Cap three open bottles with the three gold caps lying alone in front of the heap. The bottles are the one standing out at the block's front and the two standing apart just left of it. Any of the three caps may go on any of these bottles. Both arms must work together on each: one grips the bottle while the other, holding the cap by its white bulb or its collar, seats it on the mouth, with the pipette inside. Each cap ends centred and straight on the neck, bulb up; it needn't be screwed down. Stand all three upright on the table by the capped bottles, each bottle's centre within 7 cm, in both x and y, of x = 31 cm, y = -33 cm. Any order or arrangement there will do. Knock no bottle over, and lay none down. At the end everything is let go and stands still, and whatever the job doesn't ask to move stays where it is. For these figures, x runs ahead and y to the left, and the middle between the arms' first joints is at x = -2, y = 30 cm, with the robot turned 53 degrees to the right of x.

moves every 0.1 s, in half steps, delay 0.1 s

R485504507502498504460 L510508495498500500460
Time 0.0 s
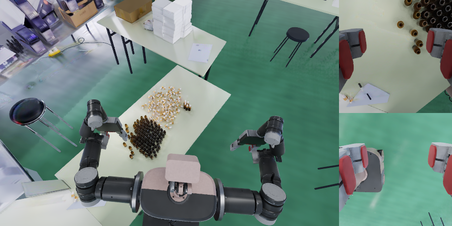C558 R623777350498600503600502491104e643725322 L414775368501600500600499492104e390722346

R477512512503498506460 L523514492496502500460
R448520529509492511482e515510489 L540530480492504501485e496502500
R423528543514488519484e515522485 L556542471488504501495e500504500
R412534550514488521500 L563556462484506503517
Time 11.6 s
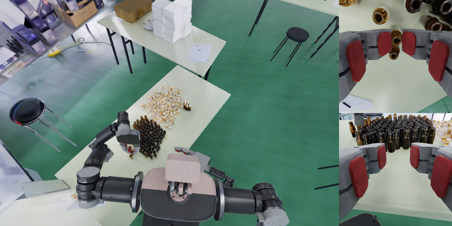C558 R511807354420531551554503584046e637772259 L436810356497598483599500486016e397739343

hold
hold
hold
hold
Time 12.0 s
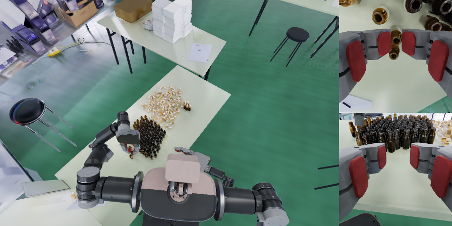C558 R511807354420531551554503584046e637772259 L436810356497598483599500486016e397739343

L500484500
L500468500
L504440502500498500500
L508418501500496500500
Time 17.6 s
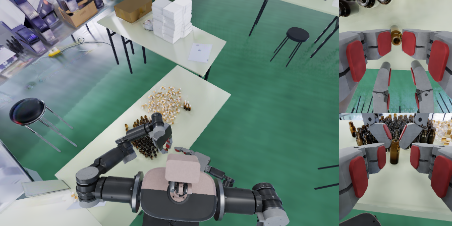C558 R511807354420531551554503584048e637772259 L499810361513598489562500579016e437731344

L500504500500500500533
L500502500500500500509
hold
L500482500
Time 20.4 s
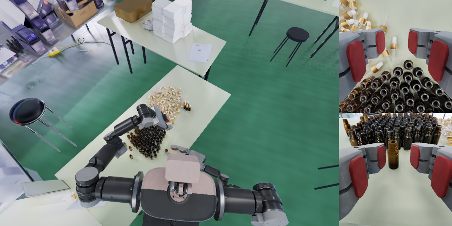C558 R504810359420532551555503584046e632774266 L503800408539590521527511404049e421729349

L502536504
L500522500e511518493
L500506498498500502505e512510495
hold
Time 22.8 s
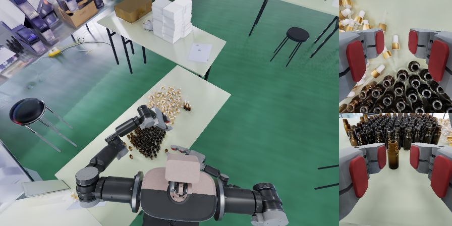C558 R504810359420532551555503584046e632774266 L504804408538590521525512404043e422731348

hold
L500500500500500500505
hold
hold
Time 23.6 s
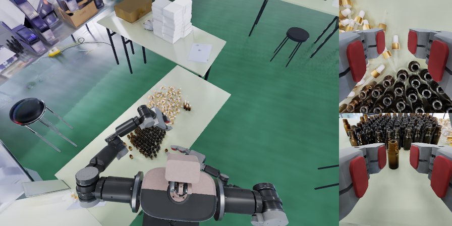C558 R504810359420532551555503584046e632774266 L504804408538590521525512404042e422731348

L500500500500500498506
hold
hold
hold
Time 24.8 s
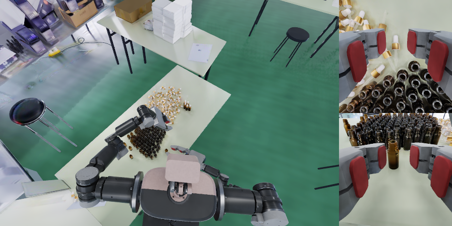C558 R504810359420532551555503584047e632774266 L504804408539590521525511404049e422731348

hold
hold
hold
L500500500500500500505
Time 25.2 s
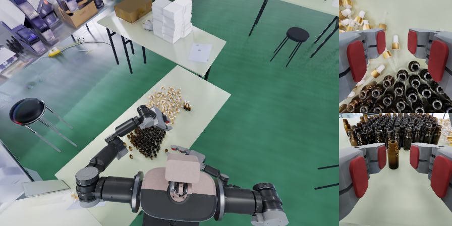C558 R504810359420532551555503584048e632774266 L504804408539590521525511404049e422731348

hold
hold
L500500500500500500505
hold
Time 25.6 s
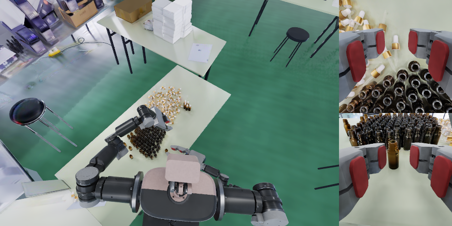C558 R504810359420532551555503584048e632774266 L504804408539590521525511404049e422731348

hold
hold
L500500500500500500506
hold
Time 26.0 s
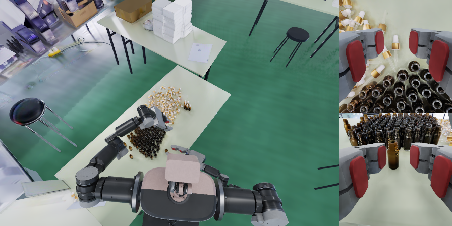C558 R504810359420532551555503584048e632774266 L504804408539590521525511404049e422731348

hold
hold
L500498500502500500505
hold
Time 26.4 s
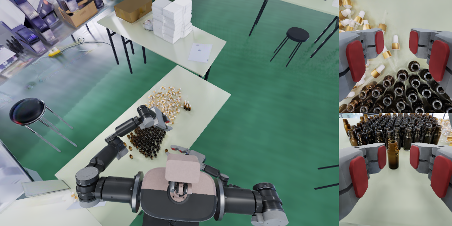C558 R504810359420532551555503584048e632774266 L504804408539589521525512404047e421731348

hold
hold
hold
hold
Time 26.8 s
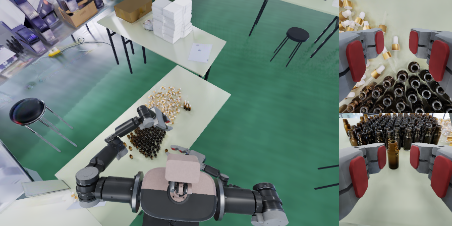C558 R504810359420532551555503584048e632774266 L504804408539589521525512404045e421732348

hold
L500500500500500500506
hold
hold
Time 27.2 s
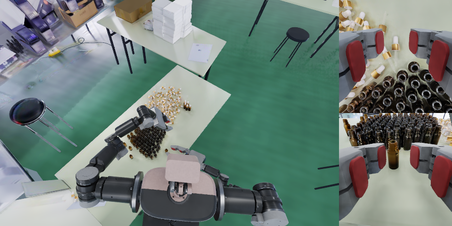C558 R504810359420532551555503584048e632774266 L504804408539589522525512404044e421732348

hold
L500500500500500500505
hold
hold
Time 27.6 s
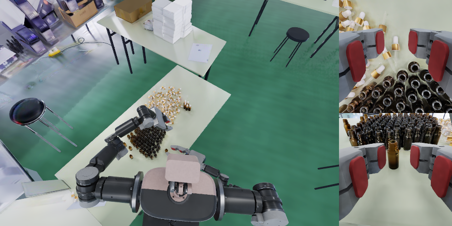C558 R504810359420532551555503584048e632774266 L504804408539589522525512404043e421732348

hold
hold
hold
hold
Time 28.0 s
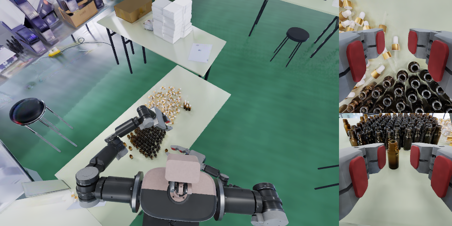C558 R504810359420532551555503584048e632774266 L504804408539589522525512404042e421732348

L500500500500500500506
hold
hold
hold
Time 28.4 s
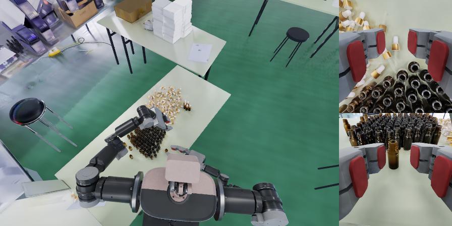C558 R504810359420532551555503584048e632774266 L504804408539589522525512404043e421732348

L500500500500500500505
hold
hold
hold
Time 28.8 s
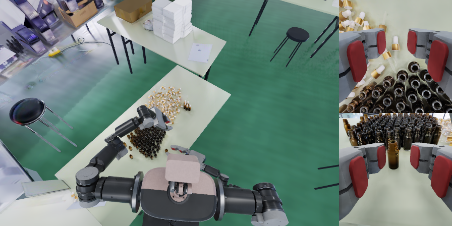C558 R504810359420532551555503584048e632774266 L504804408539589522525512404045e421732348

hold
hold
R507498493
R513494485 L500500500500500500506
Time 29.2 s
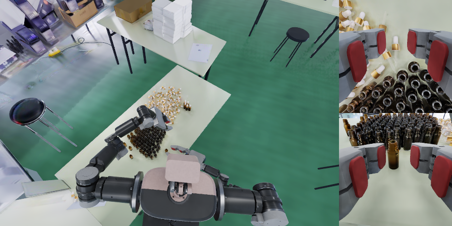C558 R504810358420532551555503584047e632774266 L504804408539589522525512404048e421732348

R499500490
R486508499500498500500
R490504503
L500500500500500500505
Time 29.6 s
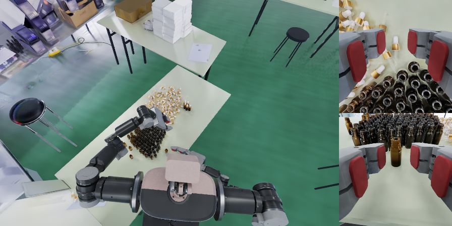C558 R504811357420532551554503584047e633774265 L504804408539589522525512404049e421732348

hold
hold
L500500500500500500505
hold
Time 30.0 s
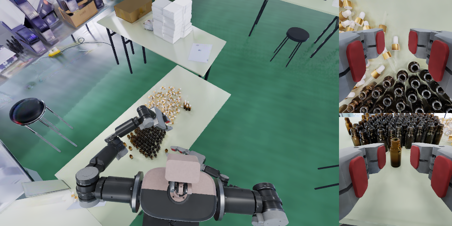C558 R504811357420532551554503584047e633774265 L504804408539589522525512404049e421732348

hold
hold
L500502500498500500505
hold
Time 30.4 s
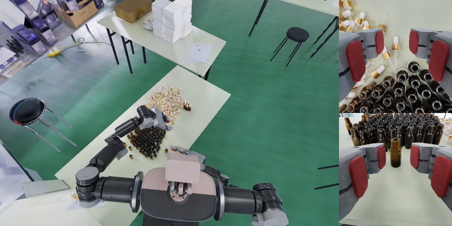C558 R504811357420532551554503584047e633774265 L503805408539590521525512404048e421732348

hold
hold
L500500500500500500506
hold
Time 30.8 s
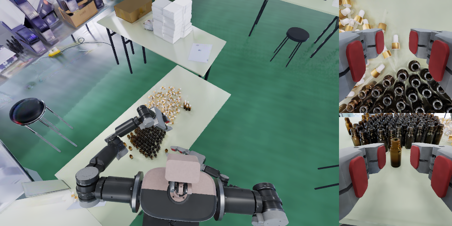C558 R504811357420532551554503584046e633774265 L503805408539590521525512404047e421731348

hold
hold
hold
hold
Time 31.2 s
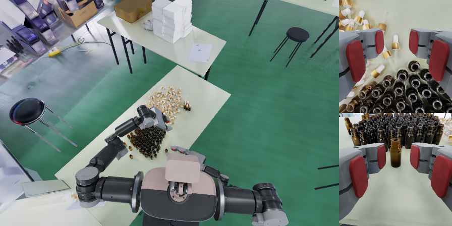C558 R504811357420532551554503584046e633774265 L503805408539590521525512404046e421731348

hold
L500500500500500500506
hold
hold
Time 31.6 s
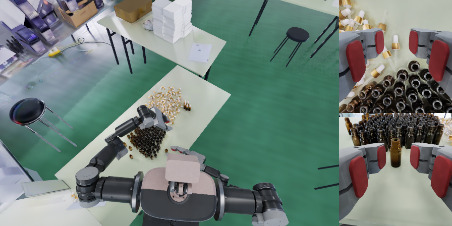C558 R504811357420532551554503584046e633774265 L503805408539590521525512404044e421731348

hold
L500500500500500500505
hold
hold
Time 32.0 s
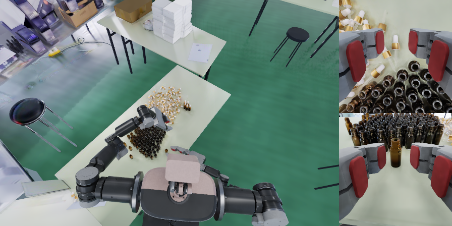C558 R504811357420532551554503584046e633774265 L503805408539590521525512404043e421731348

hold
hold
hold
hold
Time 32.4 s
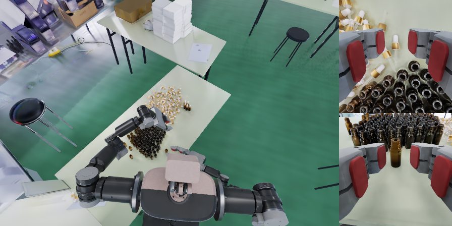C558 R504811357420532551554503584046e632774265 L503805408539590521525512404042e421732348

R494512501 L504518500500500500490
R486524501 L508536501500502500488
R478520506 L506544499
R477514512 L506544499
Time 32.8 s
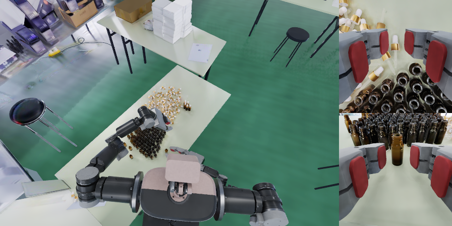C558 R501815357420532550554503584046e629775265 L505810409539590521525511404025e422733347

R485508509 L502530500500500502507
R492502505 L500516498
R496500502 L500512500e505514492
L500510500e507514491
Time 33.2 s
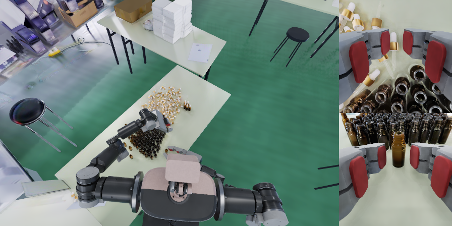C558 R499815359420532551554503584046e626776266 L505815409539590521524512404027e423736346

L502508498500500498506
L502508500
L498510500
L500508500500500500505
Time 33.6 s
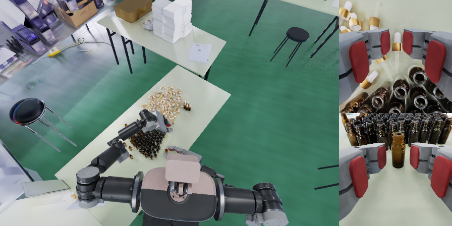C558 R499815359420532551554503584046e626776266 L506817408539590521524512404027e424738345

L500506500500500500506
L500506500
L500504500
L500500498500500500505
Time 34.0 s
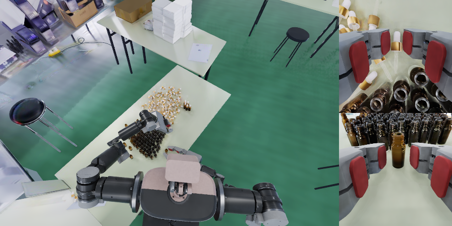C558 R499815359420532551554503584046e626776266 L505818408539589521525512404032e424738344

hold
hold
hold
L500500500500500500505
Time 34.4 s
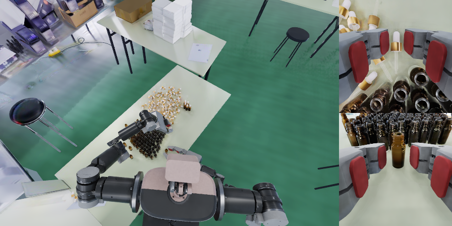C558 R499815359420532551554503584047e626776266 L506818408540589521525512404033e424738344

hold
hold
hold
L500500500500500500505
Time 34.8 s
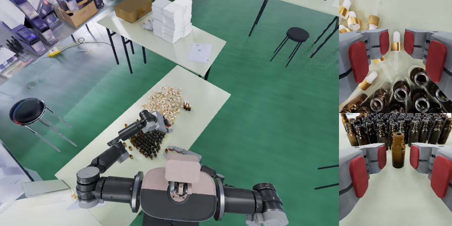C558 R499815359420532551554503584047e626776266 L506818408540589521525512404034e424738344

hold
hold
hold
L500500500500500500505
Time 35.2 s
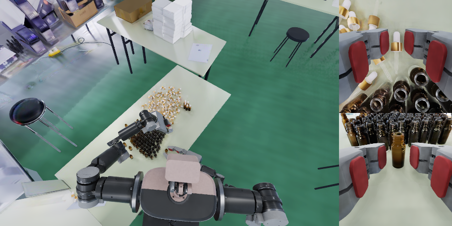C558 R499815359420532551554503584047e626776266 L506818408540589521525512404034e424738344

hold
hold
L500500500500500500506
hold
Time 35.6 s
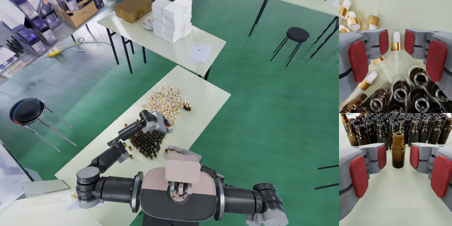C558 R499815359420532551554503584048e626776266 L506818408540589521525512404034e424738344

hold
hold
L500500500500500500507
hold
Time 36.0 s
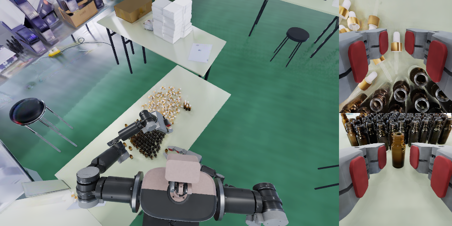C558 R499815359420532551554503584048e626776266 L506818408540589521525512404034e424738344

hold
hold
L500500500500500500507
hold
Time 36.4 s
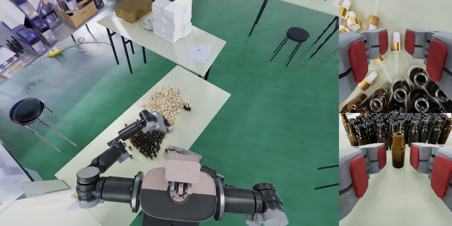C558 R499815359420532551554503584048e626776266 L506818408540589521525512404034e424738344

hold
hold
L500500500500500500507
hold
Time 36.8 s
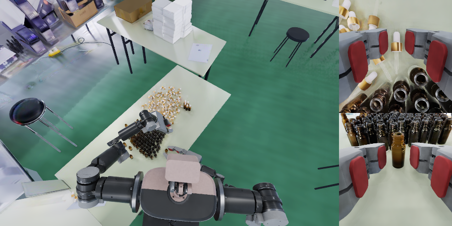C558 R499815359420532551554503584048e626776266 L506818408540589521525512404034e424738344

hold
hold
L500500500500500500507
hold
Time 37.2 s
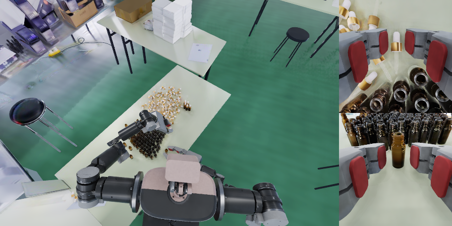C558 R499815359420532551554503584048e626776266 L506818408540589521525512404034e424738344

hold
hold
L500500500500500500507
hold
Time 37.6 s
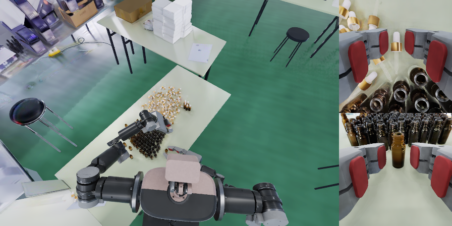C558 R499815359420532551554503584048e626776266 L506818408540589521525512404034e424738344

hold
hold
L500500500500500500507
hold
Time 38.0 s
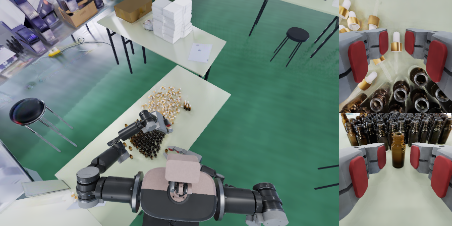C558 R499815359420532551554503584048e626776266 L506818408540589521525512404034e424738344

hold
hold
L500500500500500500507
hold
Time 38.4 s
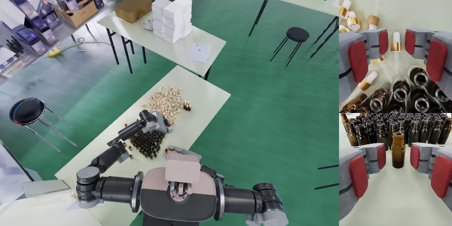C558 R499815359420532551554503584048e626776266 L506818408540589521525512404034e424738344

hold
hold
L500500500500500500507
hold
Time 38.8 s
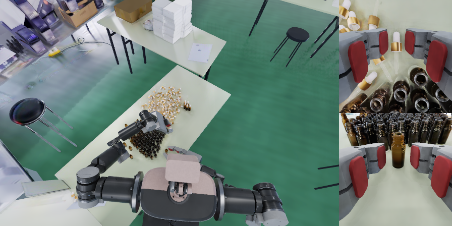C558 R499815359420532551554503584048e626776266 L506818408540589521525512404034e424738344

hold
hold
L500500500500500500507
hold
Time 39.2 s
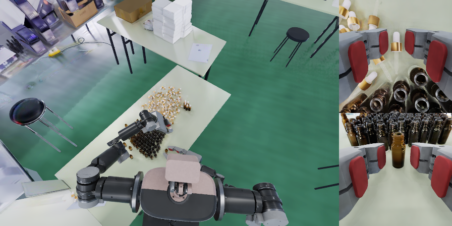C558 R499815359420532551554503584048e626776266 L506818408540589521525512404034e424738344

hold
hold
L500500500500500500507
hold
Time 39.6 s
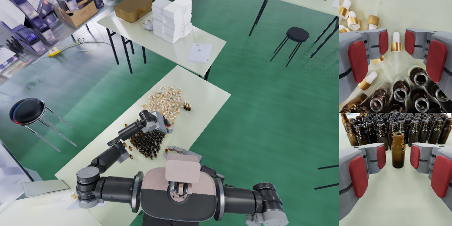C558 R499815359420532551554503584047e626776266 L506818408540589521525512404034e424738344

hold
hold
L500500500500500500507
hold
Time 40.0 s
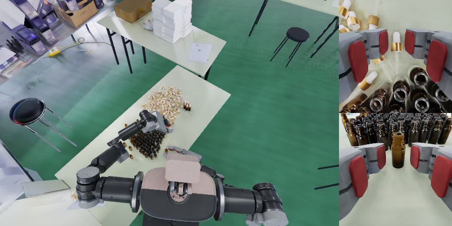C558 R499815359420532551554503584047e626776266 L506818408540589521525512404034e424738344

hold
hold
L500500500500500500507
hold
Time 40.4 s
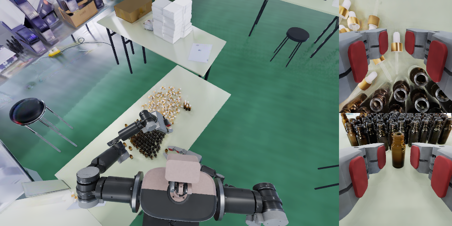C558 R499815359420532551554503584047e626776266 L506818408540589521525512404034e424738344

hold
hold
L500500500500500500507
hold
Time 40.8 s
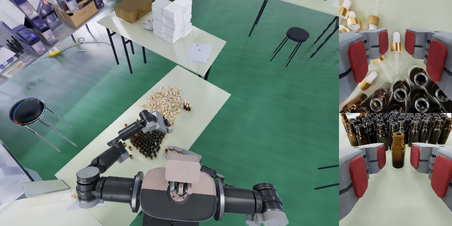C558 R499815359420532551554503584047e626776266 L506818408540589521525512404034e424738344

hold
hold
L500500500500500500507
hold
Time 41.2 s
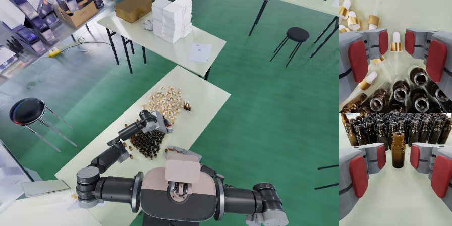C558 R499815359420532551554503584046e626776266 L506818408540589521525512404034e424738344

hold
hold
L500500500500500500507
hold
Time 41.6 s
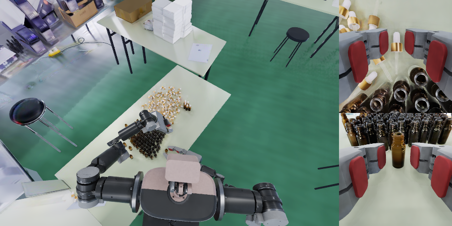C558 R499815359420532551554503584046e626776266 L506818408540589521525512404034e423738344

hold
hold
L500500500500500500507
hold
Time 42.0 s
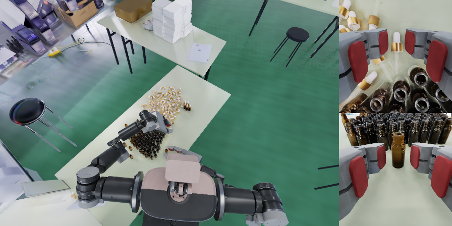C558 R499815359420532551554503584046e626776266 L506818408540589521525512404034e423738344

hold
hold
L502500500500500500507
hold
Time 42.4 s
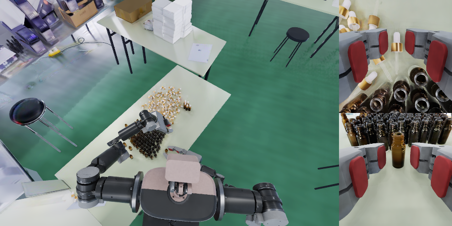C558 R499815359420532551554503584046e626776266 L505818408539589521525512404032e423738344

hold
L500500500500500500505
hold
hold
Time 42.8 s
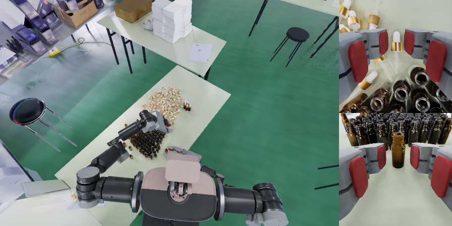C558 R499815359420532551554503584046e626776266 L505818409539589521525512404031e424738344

hold
hold
hold
hold
